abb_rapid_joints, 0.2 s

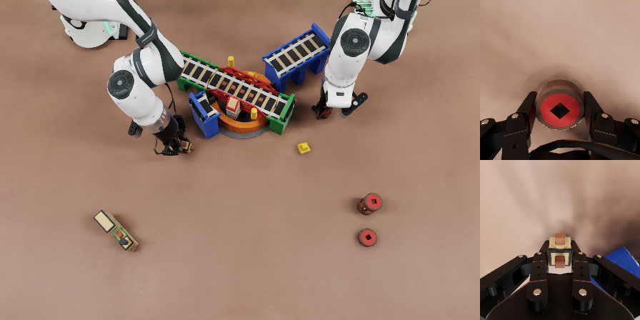R joints 26 27 12 -131 25 169 114, 447 -173 20, 6 26 -96, -98 21 0, 32. L joints -65 15 21 -153 -23 167 -62, 324 283 15, 1 -1 -100, 65 -76 1, 52. Camera 859 22 1059, -33 -1 -94, 0 100 -1
T_ROB_R: MoveAbsJ [26.1,26.7,11.5,-131.5,25.4,168.5,113.9], vmax, fine, tool0;
T_ROB_R: g_MoveTo 31.8;
T_ROB_L: MoveAbsJ [-64.6,15.2,21.3,-153.5,-23.0,166.9,-61.9], vmax, fine, tool0;
T_ROB_L: g_MoveTo 52.0;

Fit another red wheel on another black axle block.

T_ROB_R: MoveAbsJ [26.0,26.2,11.6,-131.9,25.4,168.4,113.8], vmax, fine, tool0;
T_ROB_R: g_MoveTo 0.0;
T_ROB_L: MoveAbsJ [-64.7,15.0,21.5,-153.8,-22.7,166.7,-61.9], vmax, fine, tool0;
T_ROB_L: g_MoveTo 11.7;
